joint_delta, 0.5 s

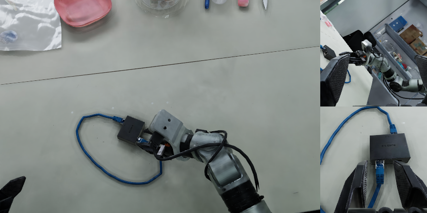R joints -39 -34 21 9 24 31 46, 345 -55 34, 39 76 -52, 87 -49 -8, 30. L joints 5 44 16 7 -79 38 -73, 229 182 128, 54 -76 36, -62 -7 78, 77. Camera 79 -61 758, 43 -4 -90, -8 -100 1

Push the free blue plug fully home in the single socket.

R518354386359600630562501 L500500500499500500501501
